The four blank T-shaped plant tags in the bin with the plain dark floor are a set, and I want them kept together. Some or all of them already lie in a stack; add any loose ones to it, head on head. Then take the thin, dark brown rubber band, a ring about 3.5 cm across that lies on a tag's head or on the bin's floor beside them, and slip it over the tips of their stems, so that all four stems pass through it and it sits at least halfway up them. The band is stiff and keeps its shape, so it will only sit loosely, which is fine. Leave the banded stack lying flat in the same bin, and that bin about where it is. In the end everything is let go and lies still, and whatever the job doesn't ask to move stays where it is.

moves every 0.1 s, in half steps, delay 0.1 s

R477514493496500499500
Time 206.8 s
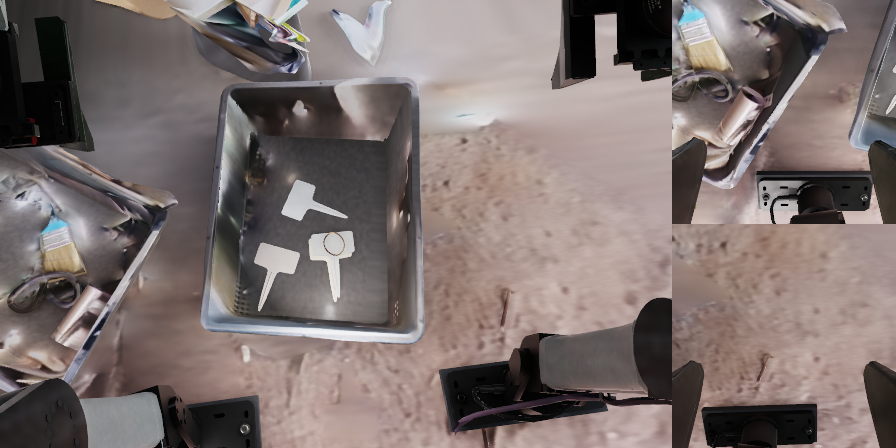C568 R566600332496588548600500510087 L429601313494590543599501510087

R453528489494500499500
R434540483490500498490
R429536478494502497490
R435526479498506498493
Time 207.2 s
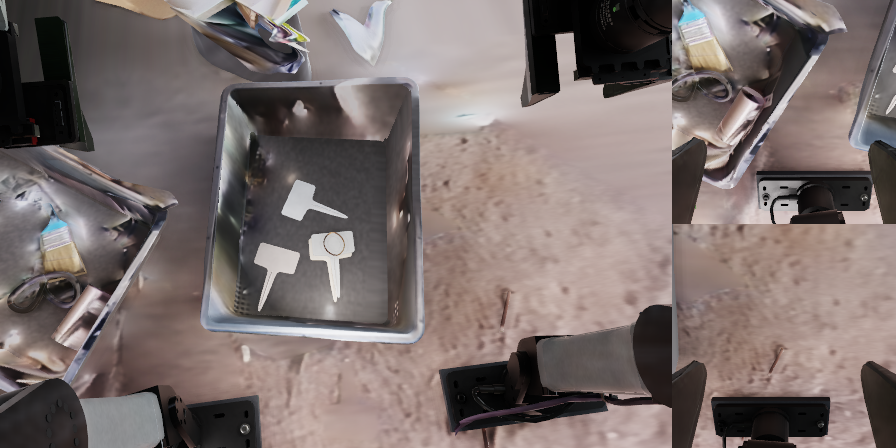C568 R558607331494591540599501513081 L429601313494590543599501510087

R437524478500508498493
R437526480498510498493
R435530479498510498500
R435532479496510497493
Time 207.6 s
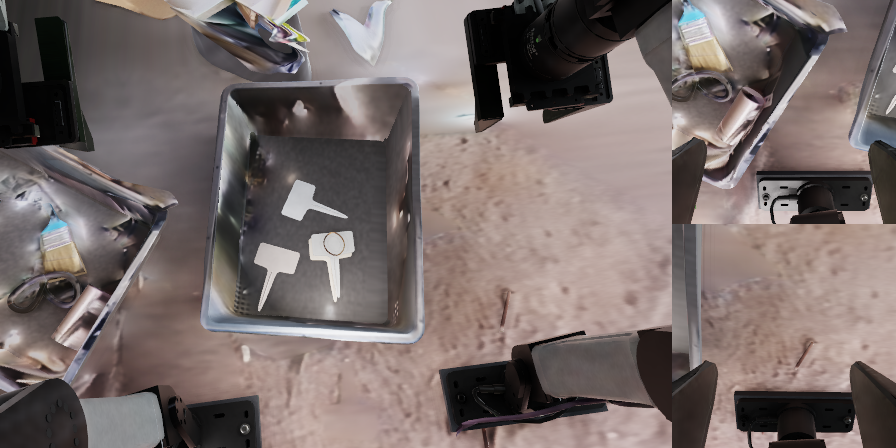C568 R546613327494593535599500515072 L429601313494590543599501510087

R434534481496510497494
R434536483494510497500
R434542485493510495493
R431550487491510494493
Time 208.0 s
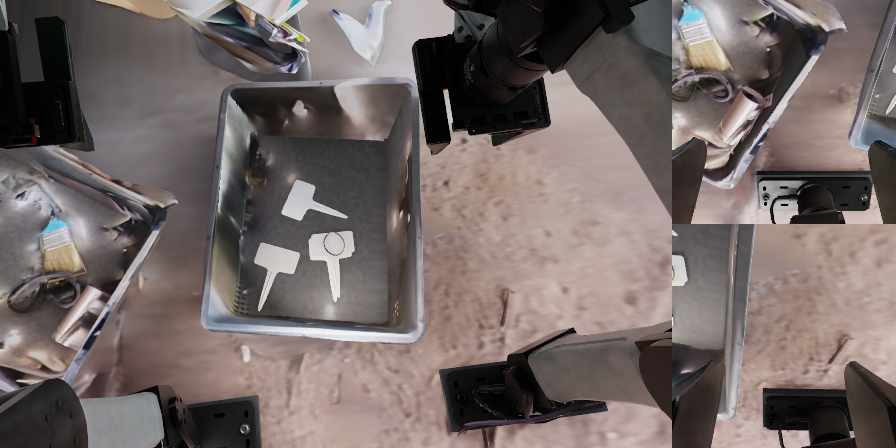C568 R533619323495595532599500515065 L429601313494590543599501510087

R432552485491508494495
R432550485491508494493
R432550485491508496493
R434550485491508496500
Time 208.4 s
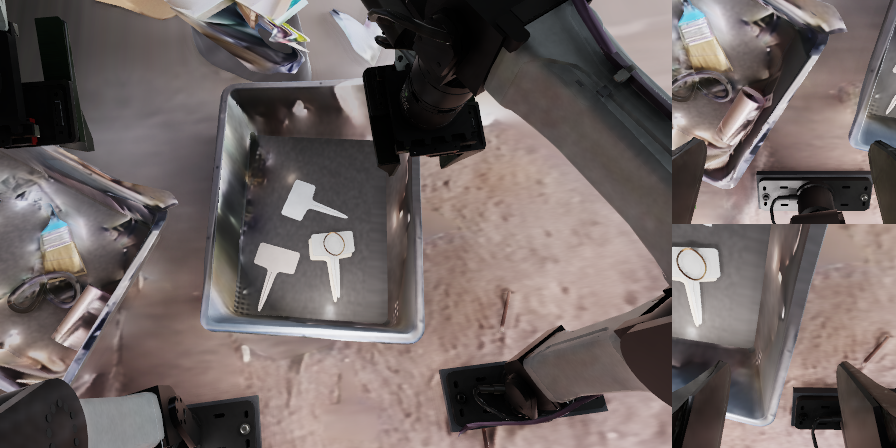C568 R519627320496597525599500515054 L429601313494590543599501510087

R440558484489508494500
R444566485489506494500
R450568484489506494500
R458574486489504496500
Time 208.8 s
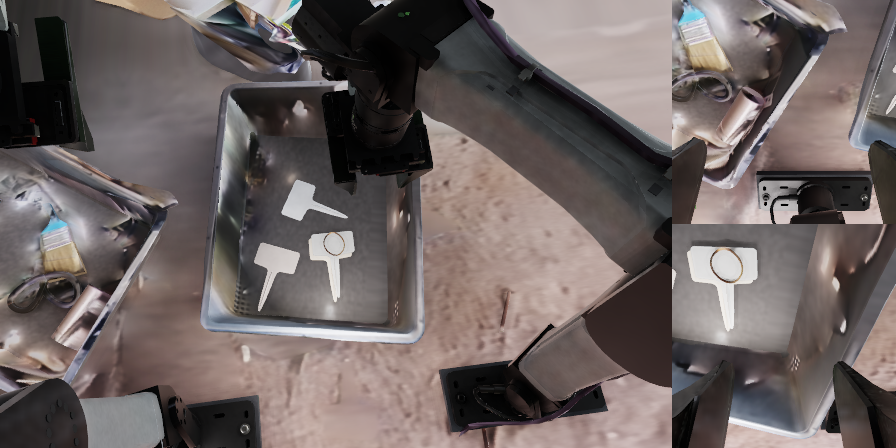C568 R510635318498598520599499515054 L429601313494590543599501510087

R460578486489504496500
R462584486488504498500
R464586487488502498500
R468580486488502500500
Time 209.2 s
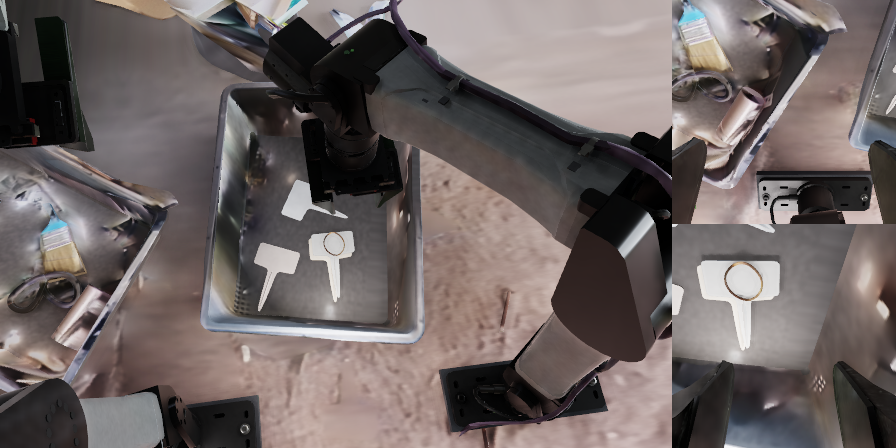C568 R505648317501599516599497514054 L429601313494590543599501510087

R472570486490500500500
R476558487490500500500
R484540487492500500500
R488536488492500500500
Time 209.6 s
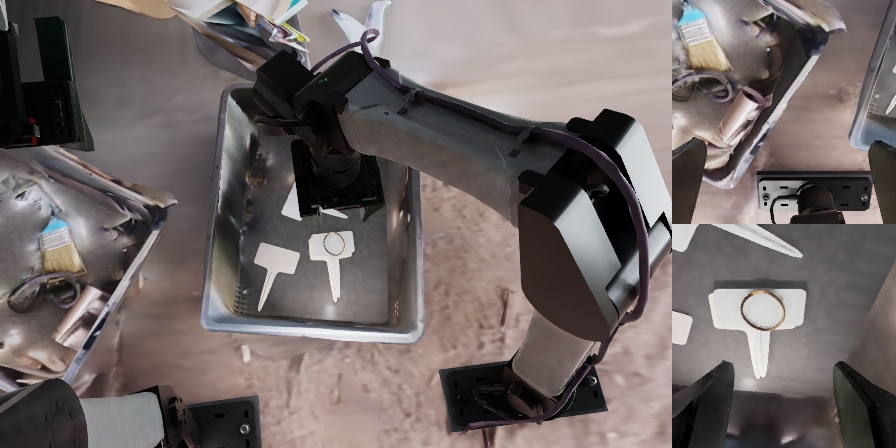C568 R501658317501599513599498514054 L429601313494590543599501510087

R493534484492500498500
R495534485490500498500
R497534483491500496500
R500530482491500496500
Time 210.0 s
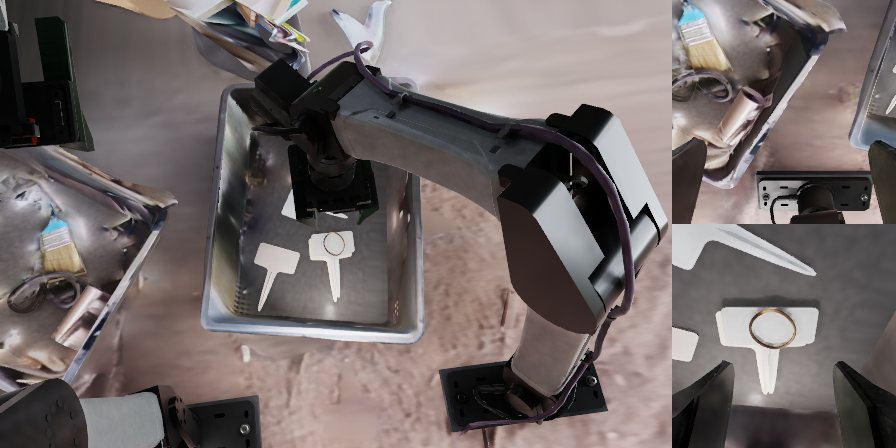C568 R499662317500599512599499513054 L429601313494590543599501510087

R500528482493500497500
R500528482491500496500
R500526482491498496500
R501522482491498496500
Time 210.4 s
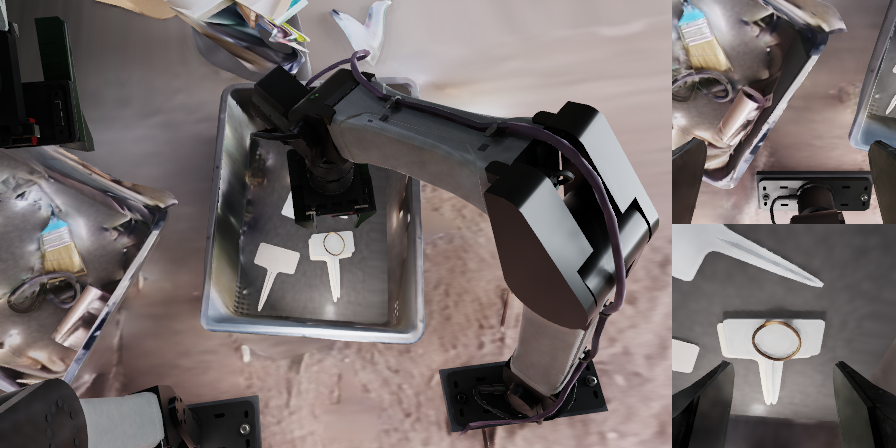C568 R499665317500599511599499513054 L429601313494590543599501510087

R504516480493498497500
R506512481493498497500
R506510481493498495500
R505508483493498495500
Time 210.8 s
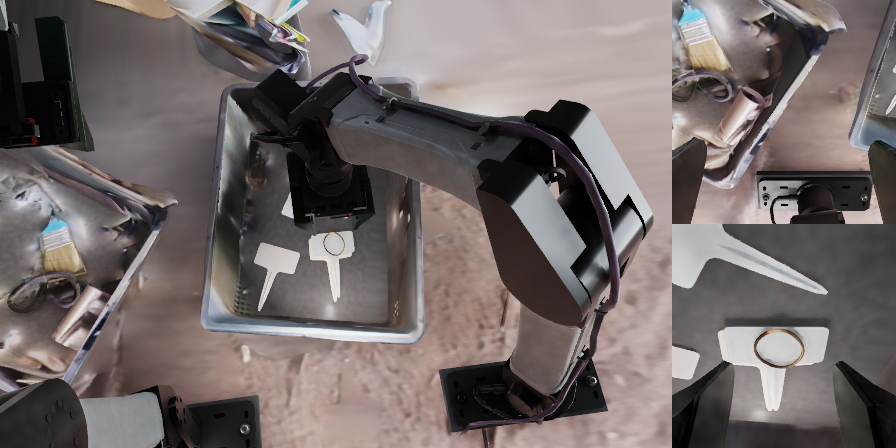C568 R499666317499599511599499513054 L429601313494590543599501510087

R505508483493498495500
R505508483493500495500
R507506485494500497500
R508502489494500497500
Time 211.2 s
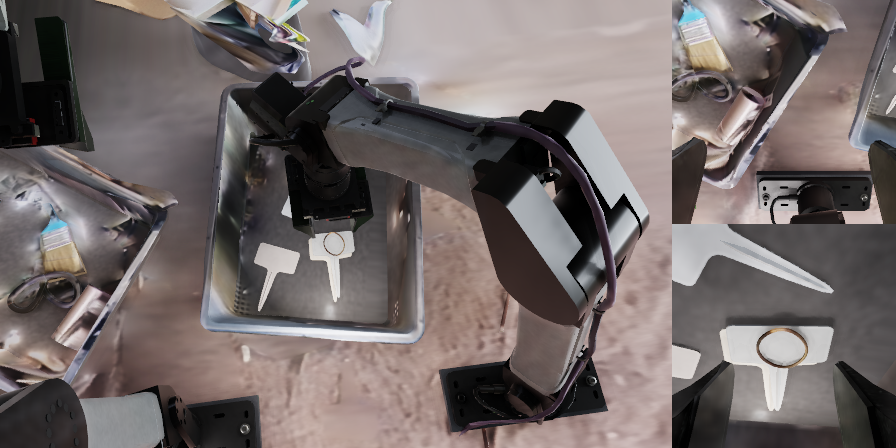C568 R498667316500600510599499514054 L429601313494590543599501510087

R508502491
R507498495
R507498495
R507498497
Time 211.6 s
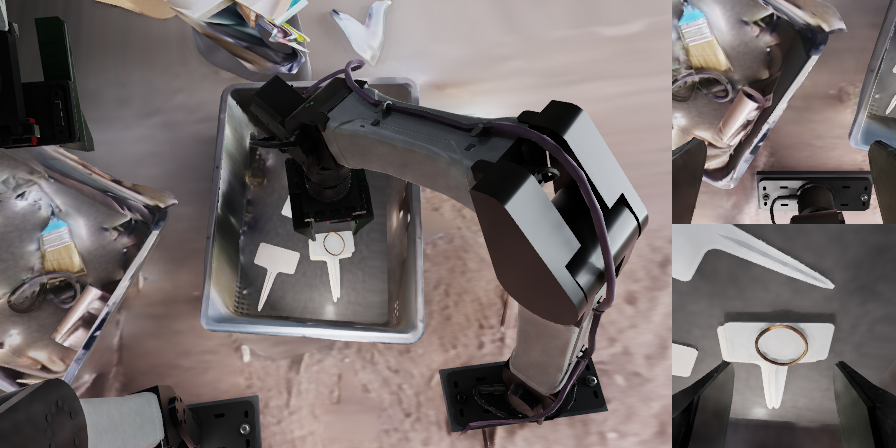C568 R498667315500600509599499514054 L429601313494590543599501510087

R504498499
hold
hold
hold
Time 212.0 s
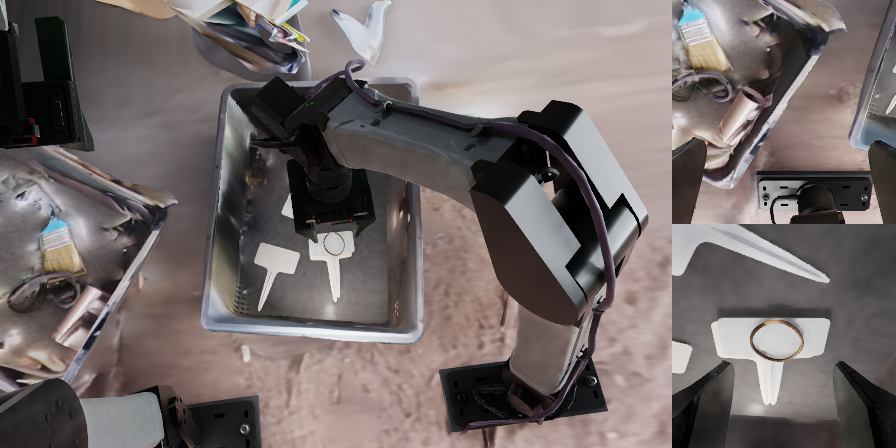C568 R499667314501600507599498514054 L429601313494590543599501510087

hold
R493506505502502502494
R490512508502502502494
R488514510503504505493
R488518512503504505500
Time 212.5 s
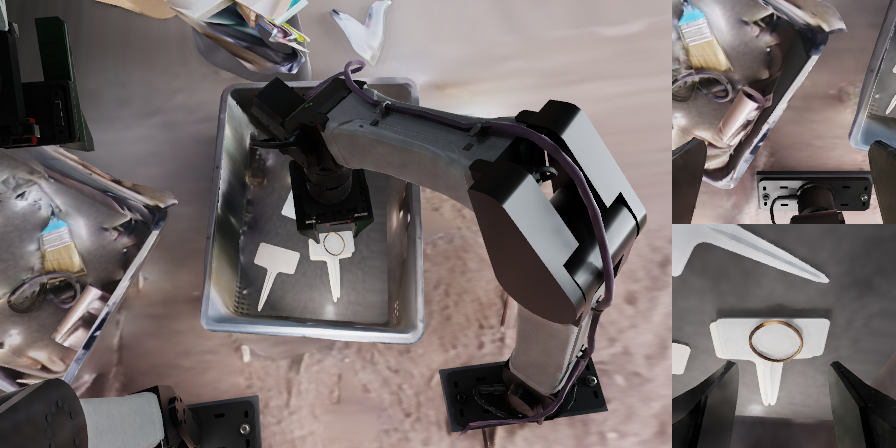C568 R499668314502600507599497514048 L429601313494590543599501510087

R486518511505502505500
R485520513505502505500
R488520512505502505500
R492520511505502505500
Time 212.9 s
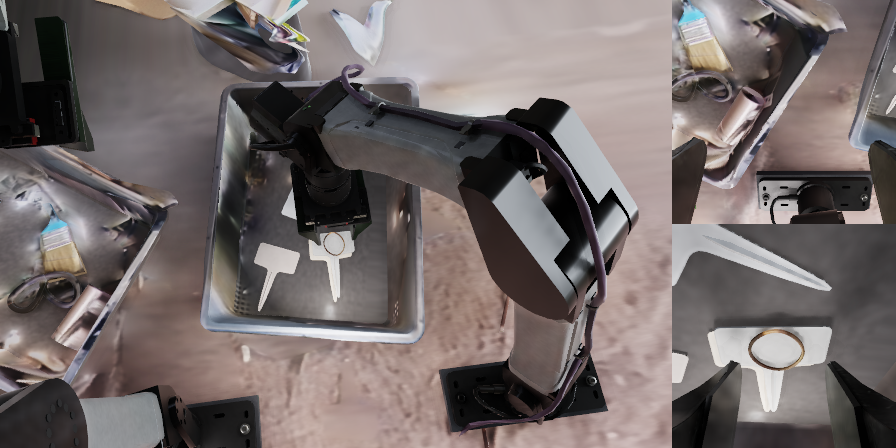C568 R499669314503600506599497513046 L429601313494590543599501510087

R490516510505502505500
R489512512505502505500
R487508514505502505500
R487506514505500505500
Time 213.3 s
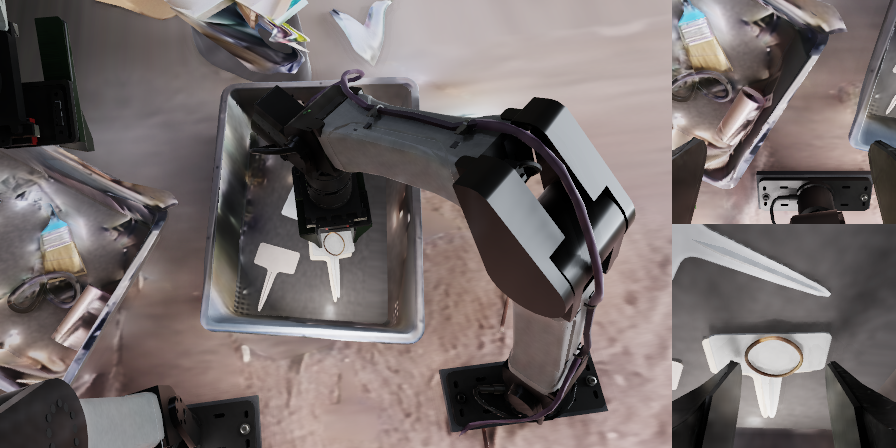C568 R500671314503600505599496513046 L429601313494590543599501510087

R486506511505500507500
R485504513507500507500
R488504512505500505500
R493504507
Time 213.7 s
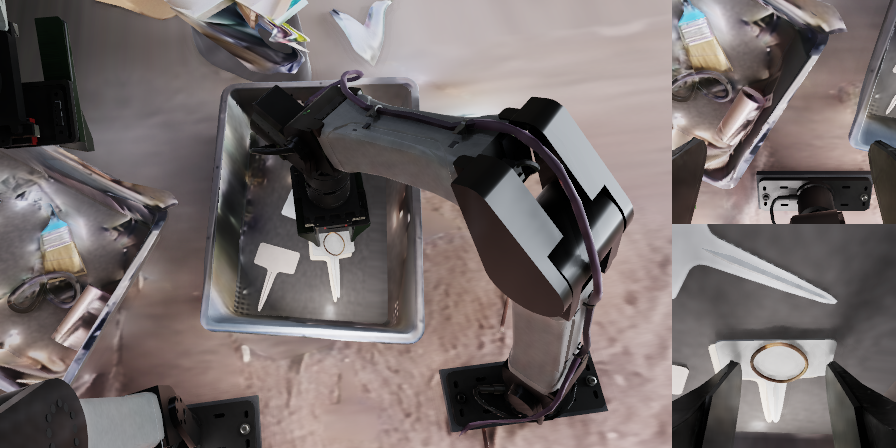C568 R499671315502600507599498513046 L429601313494590543599501510087

R497502504
hold
hold
hold
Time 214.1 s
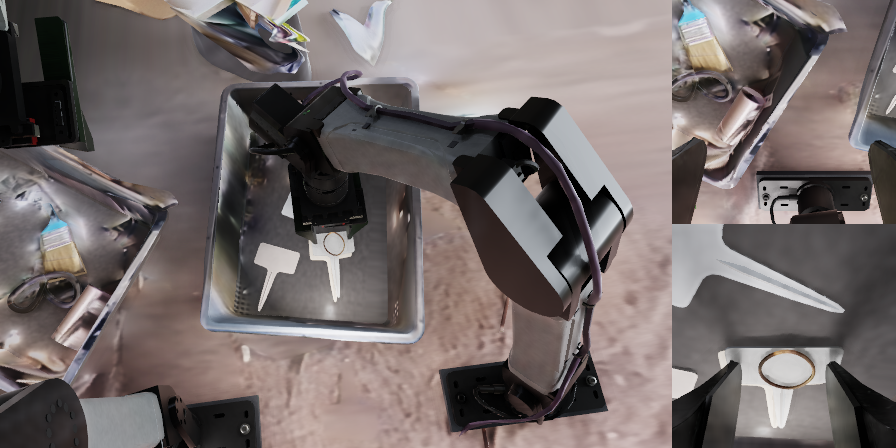C568 R498672315500600508599499513046 L429601313494590543599501510087

hold
hold
R502502498
R502504498
R502504498
R500504500
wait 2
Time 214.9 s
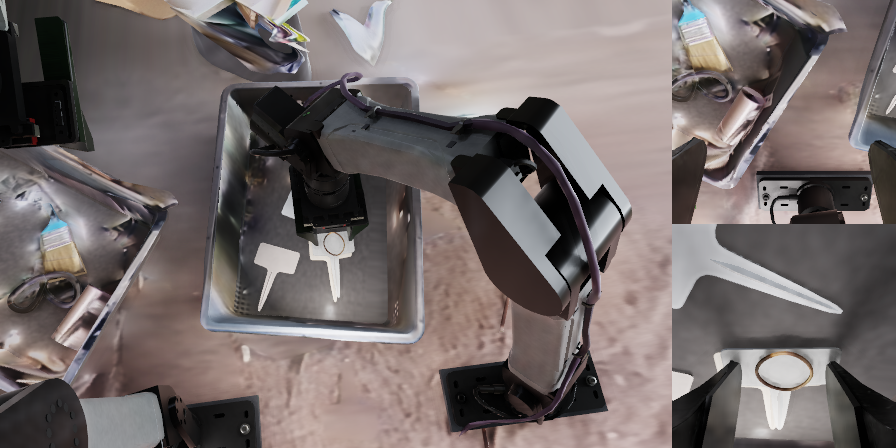C568 R498672315501600507599498513046 L429601313494590543599501510087

hold
hold
hold
R500502500
R500504500
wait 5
R500504500
R500504500
R500504502
R500506500
R500506500
R500506500
R500506500
R500506498
R500506498
R502504500
R502506500
R502504498
R500500498
R500494500
R500490498
R500486498
R501484496
R502482492
R503482493
R503482494
R503482494
R503484494
R503482494
R503482494
R503484494
R503484494
R502490492502502502500
R502496492
R502496492
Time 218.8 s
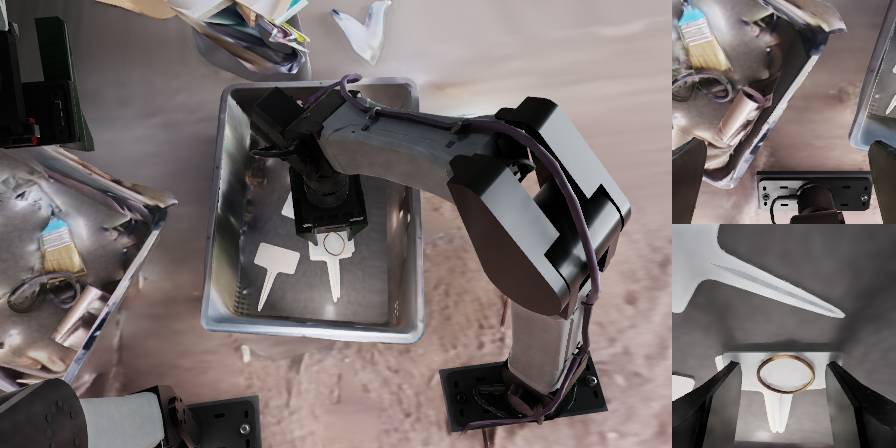C568 R498673315500600508599499513045 L429601313494590543599501510087

R503502493
R506508491500500500500
R506506491
R506506491
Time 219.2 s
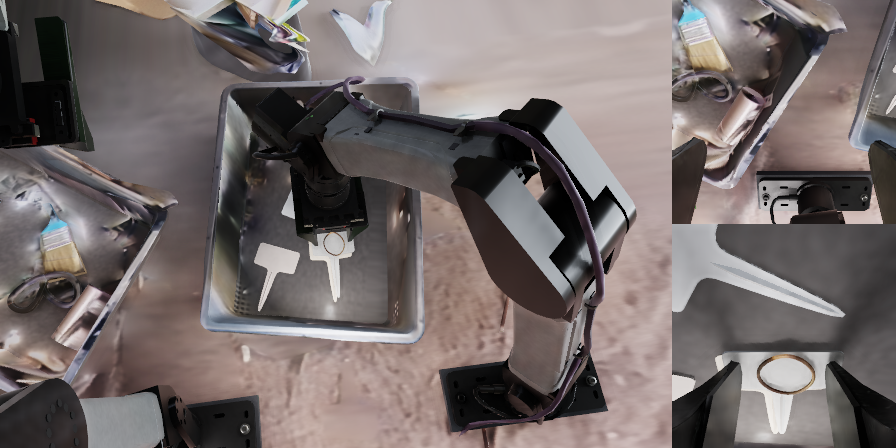C568 R498673315499600509599500512045 L429601313494590543599501510087

R504506491
R504506491
R504506491
R504506491
R506506491
R506506491
R503498494
R501490496
R501482494
R502476492496498497500
R504472491
R504470489499498496500
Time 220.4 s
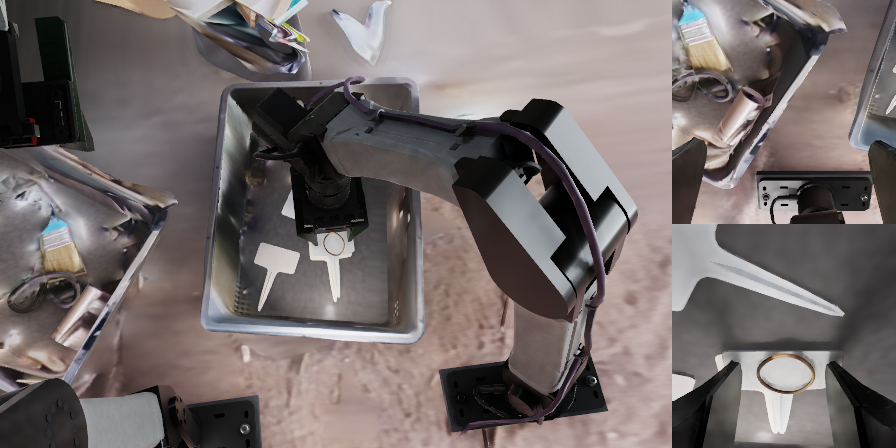C568 R498672315500600508599499512045 L429601313494590543599501510087

R502472492
R497472495
R494472499
R494472501
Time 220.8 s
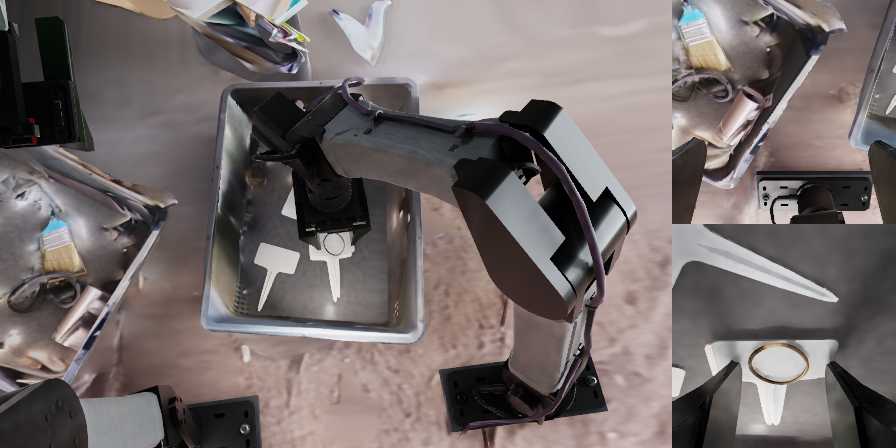C568 R499672313502600506599497512045 L429601313494590543599501510087

R495476503
R497480504
R499484504
R499490504
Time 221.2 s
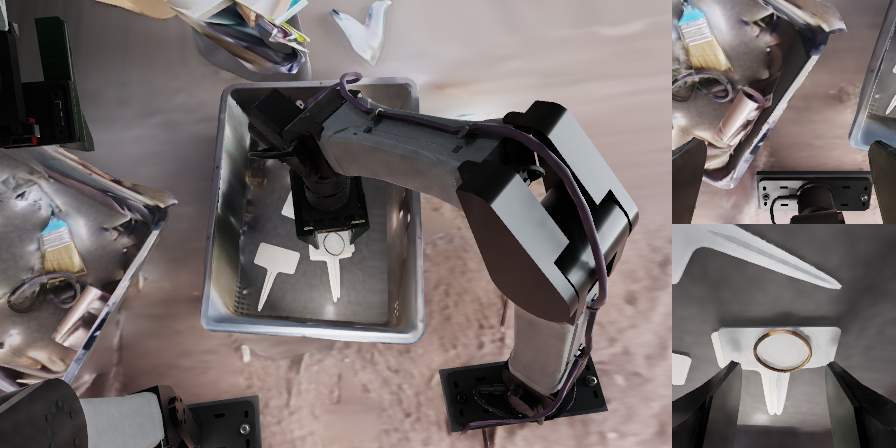C568 R498670313502600507599498513045 L429601313494590543599501510087

R499496504
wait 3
R497508504
R495514505
R495516505502500502500
R495522505
R495528503
R497532504
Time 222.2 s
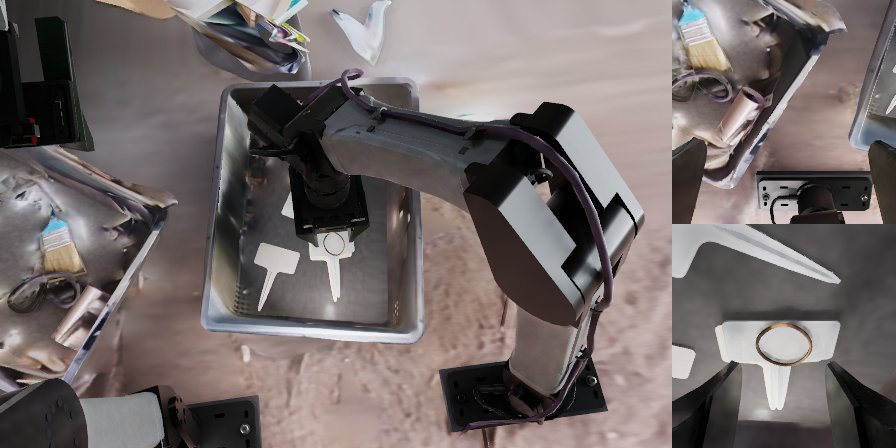C568 R498669313501600508599498513045 L429601313494590543599501510087

R500534502500500500500
R502536500
R500532500
R500532500
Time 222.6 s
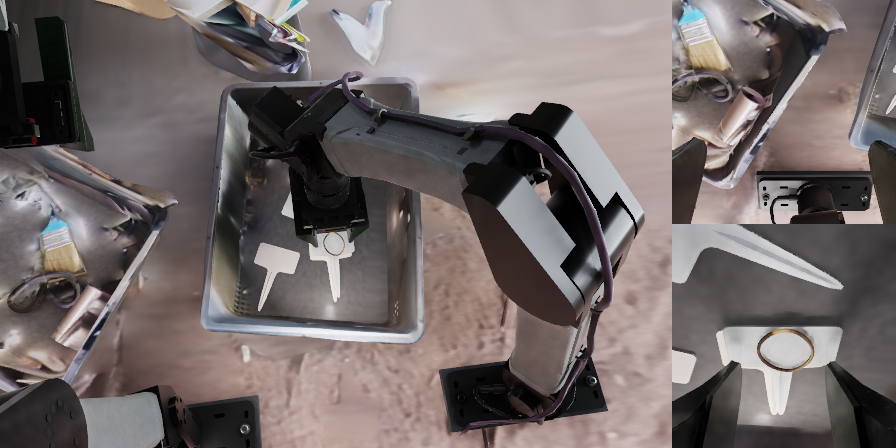C568 R498670313500600508599499513045 L429601313494590543599501510087

R500530502
R500528502
R500528500
R500528500
R502526500
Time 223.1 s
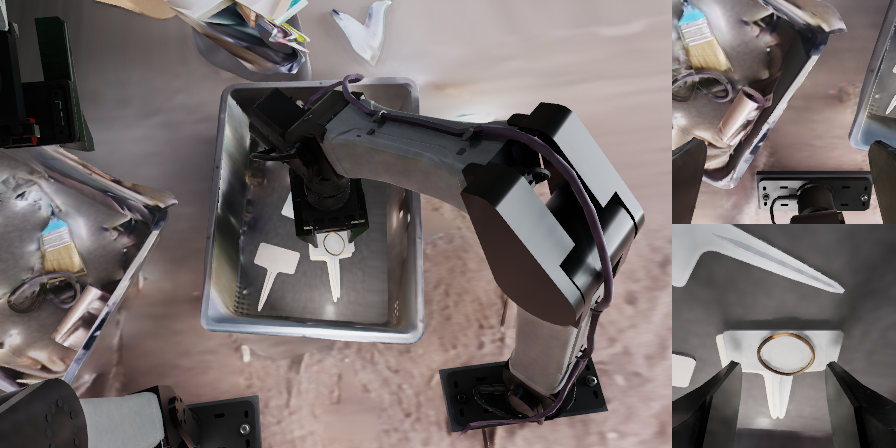C568 R498671313500600508599499513045 L429601313494590543599501510087

R502522500
R502516500
R502508500
R502508498
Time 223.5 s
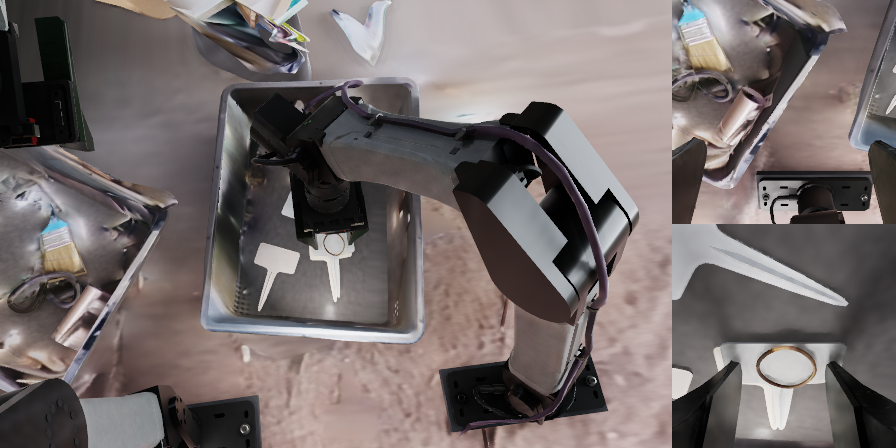C568 R498673314500600508599499513045 L429601313494590543599501510087

R502506498
R502506498
R502506498
R502506498496500497494
R502506498496500497494
R502506498498500498487
R504506499498500498487
R504506501499500496487
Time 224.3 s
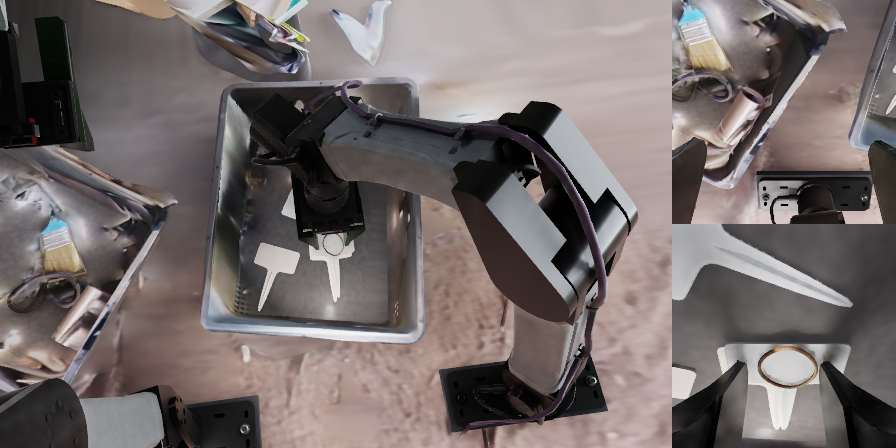C568 R497673313499600508599500513036 L429601313494590543599501510087

R506506499499500496487
R506506501499500496487
R506506499499500496494
R506506499499500496494
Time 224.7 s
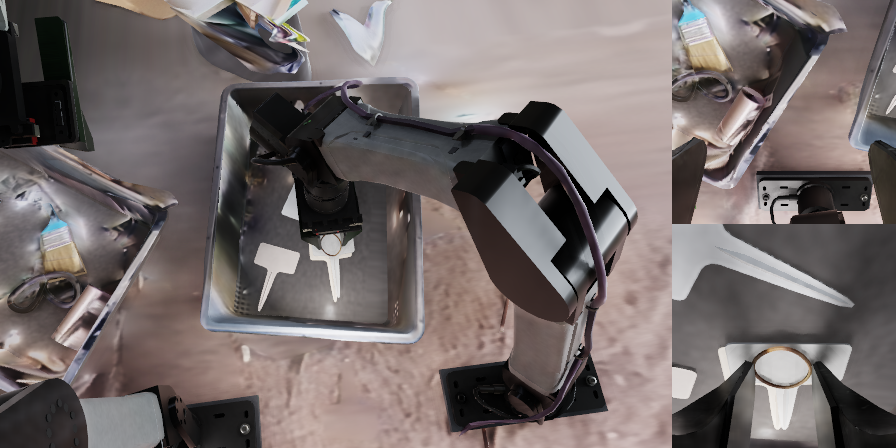C568 R497673313499600508599500513031 L429601313494590543599501510087

R507486497504500499494
R507468495508498500504
R507444483520496504500 L519522498500504500500
R509420473531494510500 L535544497500508500500
R509406465538492514500 L550560493500510500500
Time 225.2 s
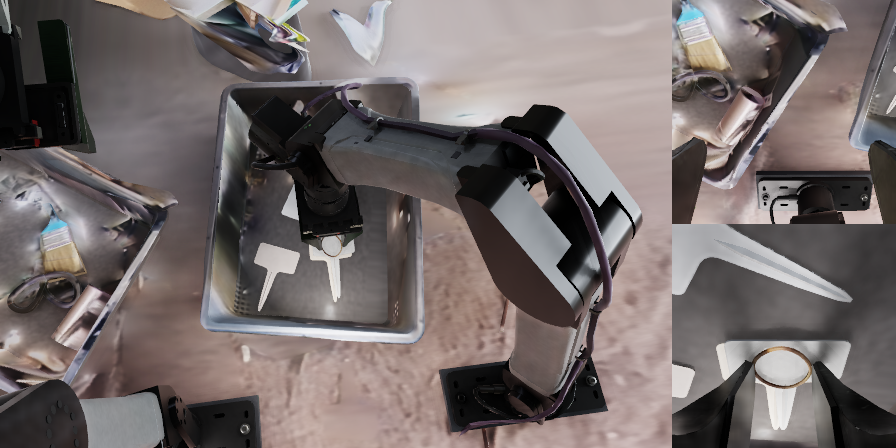C568 R498672312500599511599498514031 L430604313495591541600501509087

R497398475543492521500 L556552497508512502500
R493408484542494523500 L553544502512510502500
R495418485541496522500 L550546504513508505500
R497420485541498522500 L551550508511508504500
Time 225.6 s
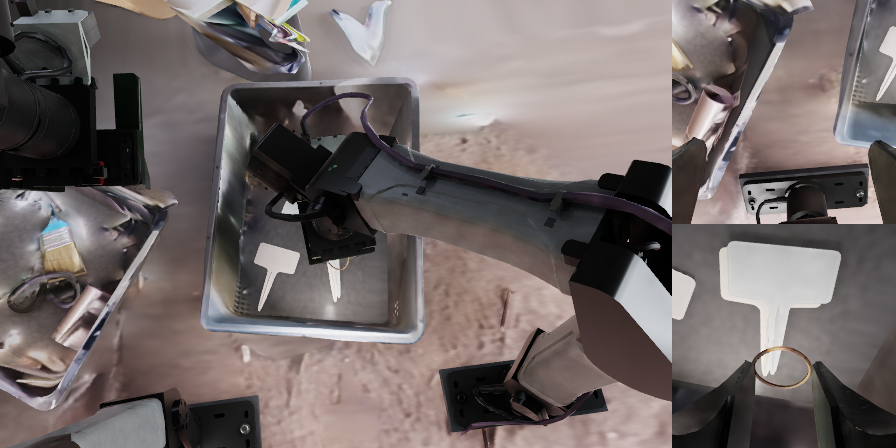C568 R500661305494596527598500521031 L440616310501593538600499501087

R495416485542496523500 L552554506512506502500
R493430495533500521500 L533530510512502502500
R493430497533500521500 L533528510512502502500
R495430493535500521500 L538532512514504503500
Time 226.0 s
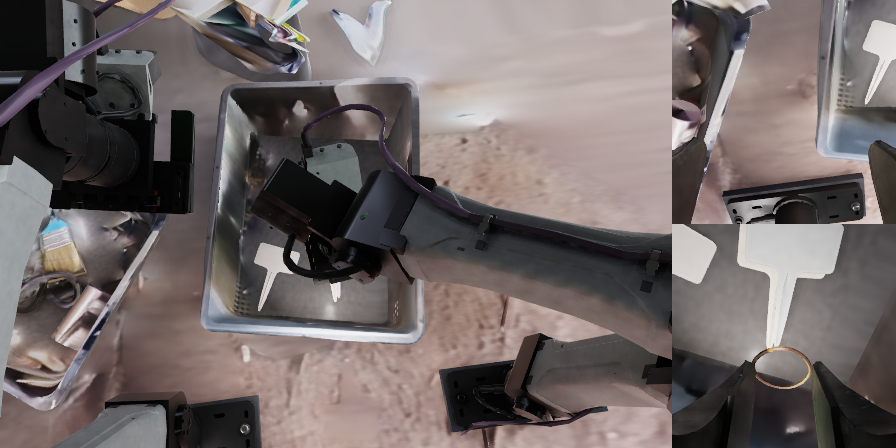C568 R500654300487591540597503526031 L448626309503593537600499494087

R497422483540496524500 L551552502510508502500
R496428491532500523500 L534534503510504502500
R497426495532502525500 L533530508510502500500
R497426493534502523500 L538534512512502500500
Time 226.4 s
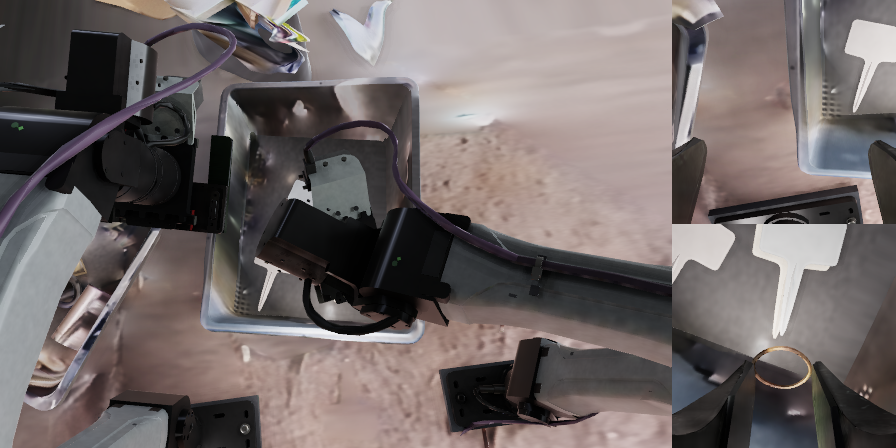C568 R500648296480583553595504530031 L455635308504593537599500489087

R500420482538498526500 L552552504510506500500
R500428492530500524500 L538534505510504500500
R503428494530502522500 L535532509512504500500
R505428493532502523500 L540534514512504500500
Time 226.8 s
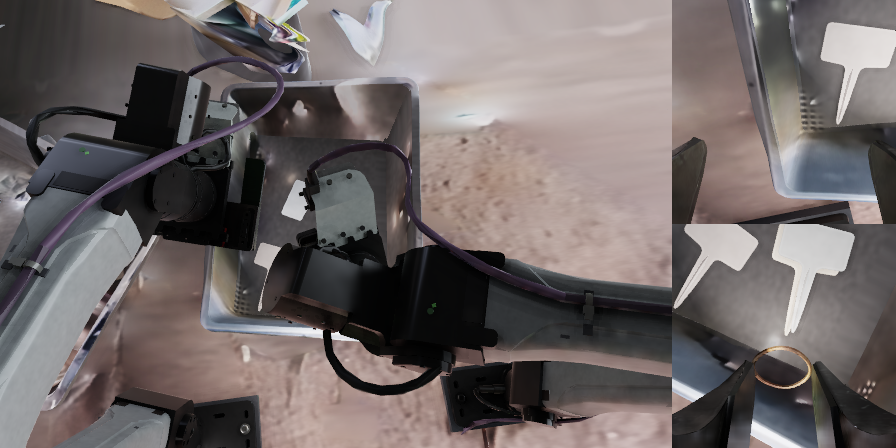C568 R500642293473574561593505535031 L462643307506593536599500484087

R506420479536498523500 L552552506510508500500
R510430492528502522500 L537536507508504500500
R515428495530504522500 L535542511508502500500
R520428492533504521500 L538552514506502499500
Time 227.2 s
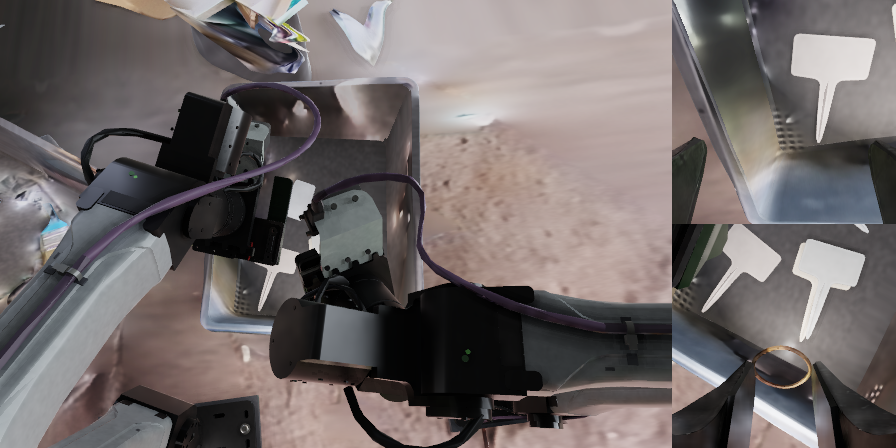C568 R498634289465562570592507540031 L469651306509592538598500478087

R520424481537500521500 L546566507504506501500
R524436494527504518500 L531548508
R527436499528506516500 L522536512508500500500
R527436497528504516500 L515530515509500498500
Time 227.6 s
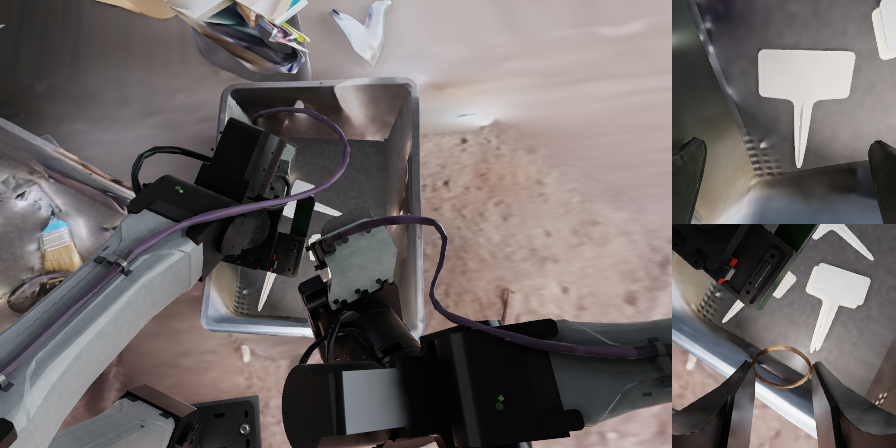C568 R497629284458551575589507545031 L474660305510593536597500474087

R524430490529500518500 L516536511506502499500
R523430496527504519500 L515536507
R525438507519506518500 L513522509
R523442509517506516500 L507510507
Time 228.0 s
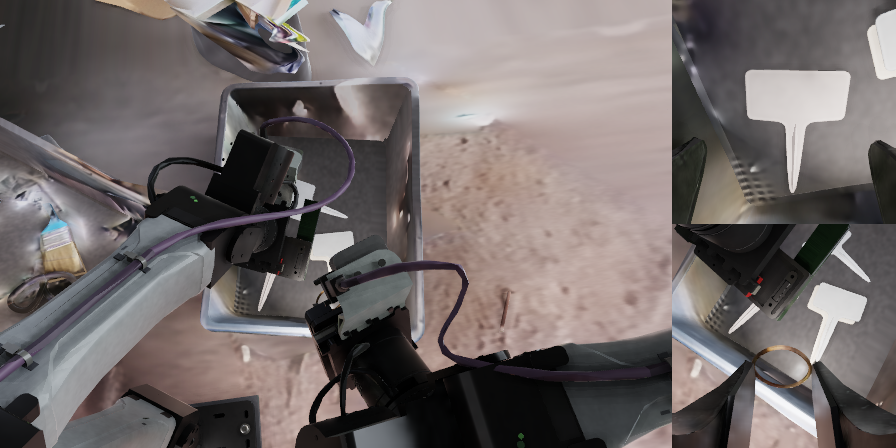C568 R498624280454540579587505548031 L476665306511592537596499473087

R521444506515506515500 L503504507
R518442501515504515500 L501504504
R518442503513502515500 L500504500
R516442503513502515500 L500504500
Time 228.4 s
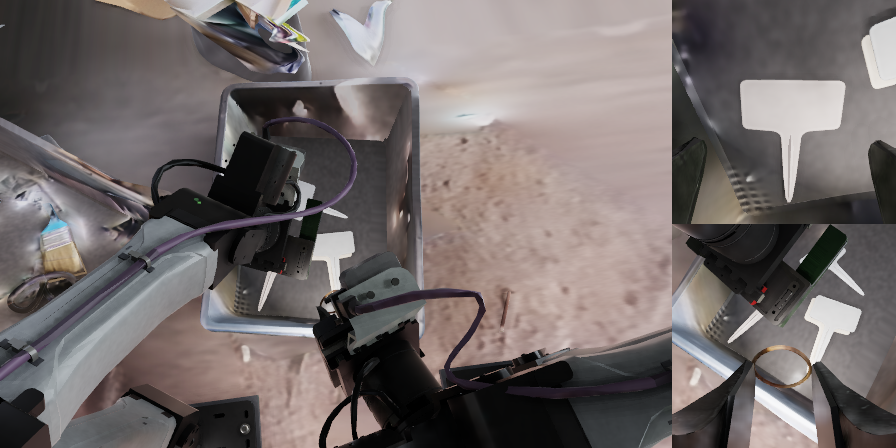C568 R499622279453533582587504549031 L476665307512592539596499473087

R516444503513502515500 L500504500
R515446505509504514500
R515452509508504514500
R514456511506504511500
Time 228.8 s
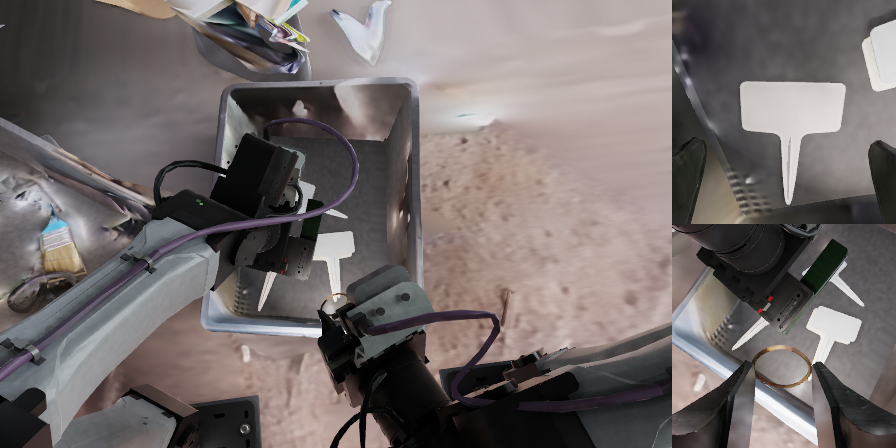C568 R499619278451528583587504550031 L476665307511591539596500473087

R512462511504504509500
R512464511502504509500
R513464509502502509500
R511468508502502509500
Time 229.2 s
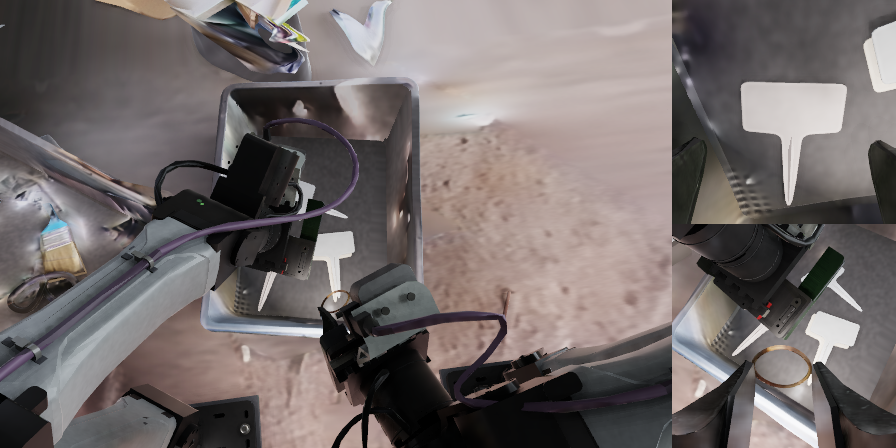C568 R499617278452527583587505549031 L476665307511591539596500474087

R511476506501502506500
R507486503
R502494500
hold
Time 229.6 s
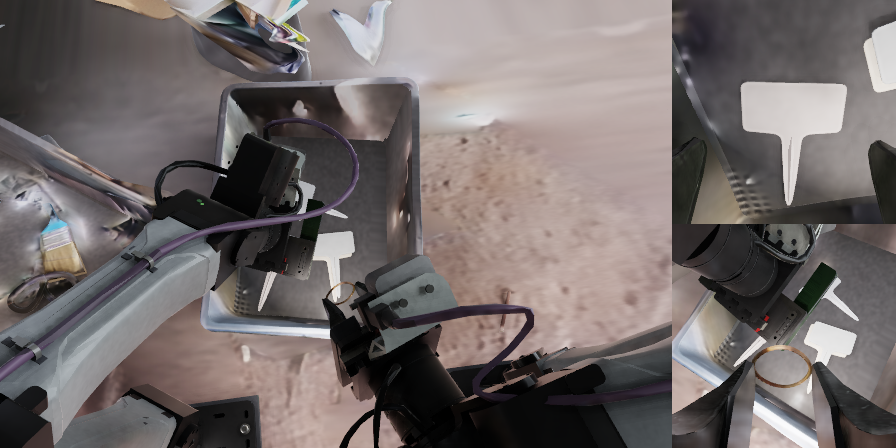C568 R501614279452525584587507548031 L476665307511591539596500474087

hold
hold
L506510509502502500494
L513516519502504498494
L514516521
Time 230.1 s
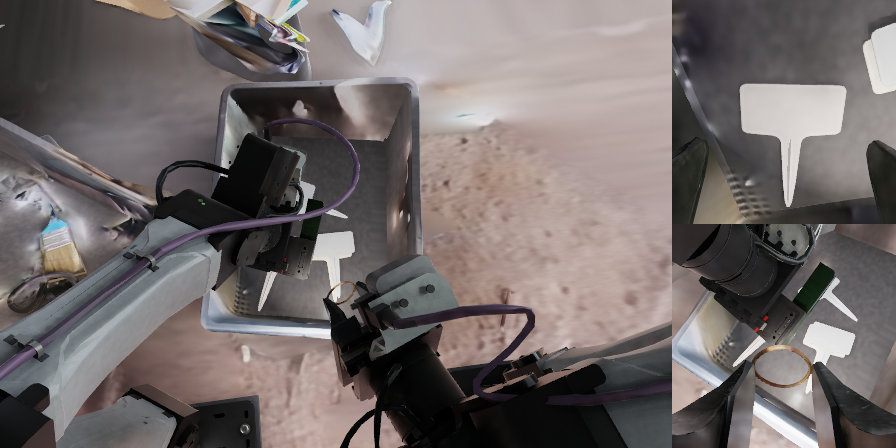C568 R501614279452525584587507548031 L477666307511592539596500473083

L511516518
L509514516505504497500
L508512512
L505514507
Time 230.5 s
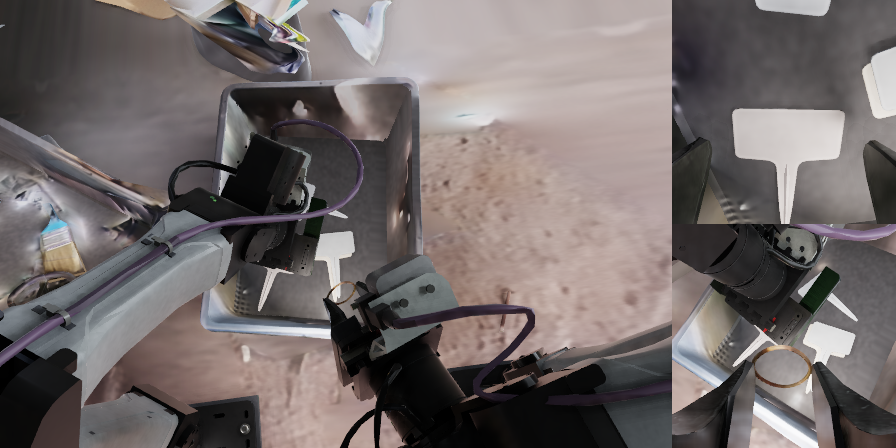C568 R501614279452525584587507548031 L478670309511591539596500473081

L503512505
L503512505
L502512502500502500500
L502512500
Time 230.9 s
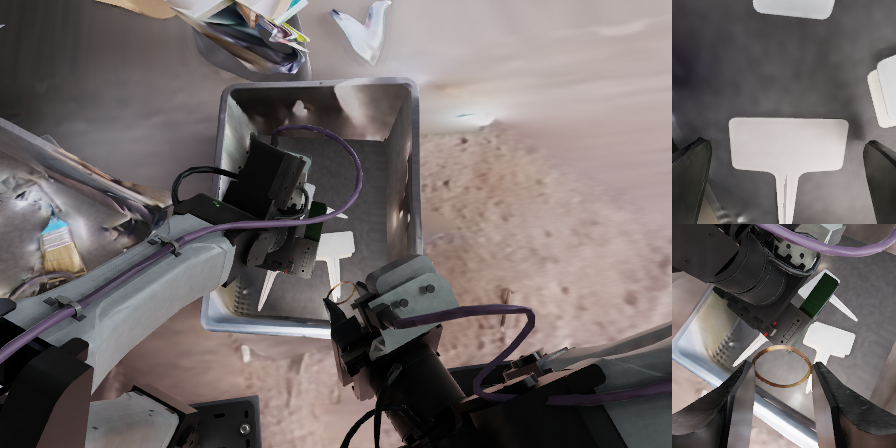C568 R501614279452525584587507548031 L478672309511591539596500473081

L502508500
L502504500
L502504500
L502504500
